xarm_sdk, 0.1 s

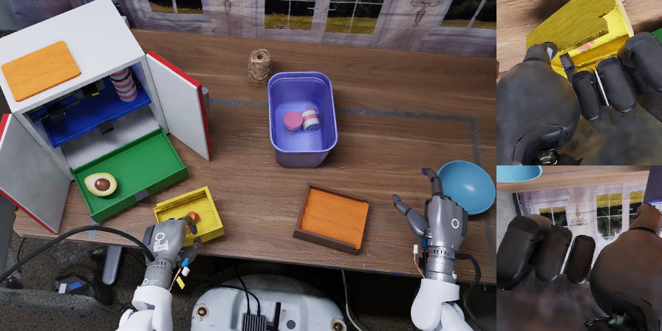R 475 -276 167, 75 31 -58, -61 67 -43, 76, tips -67 -120 237, -65 -209 236, -22 -139 132, -6 -145 127, 10 -152 120. L 332 215 99, 29 -27 -92, 83 54 10, 5, tips -46 161 218, -47 175 219, -24 151 121, -4 154 117, 18 153 117. Camera 25 59 1118, 44 5 -90, 11 -99 0
right.set_servo_cartesian([475.3, -275.8, 166.7, -143.1, 43.9, -110.1])
right.set_gripper_position(682)
right.move_thumb(-66.9, -119.9, 236.8)
right.move_index(-65.2, -208.9, 236.4)
right.move_middle(-22.0, -139.4, 132.0)
right.move_ring(-6.1, -144.9, 126.8)
right.move_little(10.4, -152.5, 120.1)
left.set_servo_cartesian([332.1, 214.7, 99.5, 173.6, 22.8, 120.4])
left.set_gripper_position(49)
left.move_thumb(-46.4, 160.8, 217.8)
left.move_index(-47.3, 174.7, 218.7)
left.move_middle(-24.2, 150.7, 120.9)
left.move_ring(-4.3, 154.2, 117.2)
left.move_little(17.7, 153.2, 116.9)

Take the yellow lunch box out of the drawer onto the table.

right.set_servo_cartesian([475.3, -275.9, 167.0, -143.0, 44.0, -110.1])
right.set_gripper_position(692)
right.move_thumb(-66.6, -120.6, 236.9)
right.move_ring(-6.1, -144.8, 126.9)
left.set_servo_cartesian([328.1, 215.4, 81.7, 173.5, 22.9, 120.3])
left.set_gripper_position(0)
left.move_thumb(-46.5, 160.6, 217.9)
left.move_index(-47.4, 174.8, 218.7)
